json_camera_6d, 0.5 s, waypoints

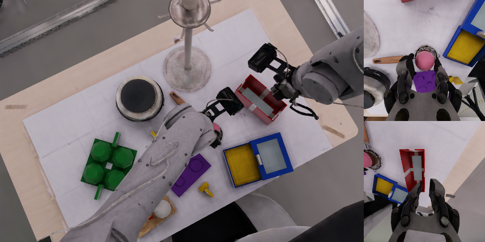R 256 -92 945, -19 0 98, 67 -73 13, 20. L 80 27 981, 27 3 96, 61 77 -19, 47. Camera 1024, 0 -18 -98
{"right": {"position": [0.256, -0.092, 0.945], "rotation": [-0.714, -0.686, -0.140, 0.673, -0.728, 0.133], "gripper": 0.020}, "left": {"position": [0.080, 0.027, 0.981], "rotation": [0.745, -0.640, -0.187, 0.612, 0.768, -0.189], "gripper": 0.047}}

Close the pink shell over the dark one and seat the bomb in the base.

{"right": {"position": [0.256, -0.091, 0.945], "rotation": [-0.714, -0.686, -0.140, 0.673, -0.728, 0.133], "gripper": 0.020}, "left": {"position": [0.081, 0.030, 0.990], "rotation": [0.746, -0.639, -0.186, 0.611, 0.768, -0.189], "gripper": 0.042}}
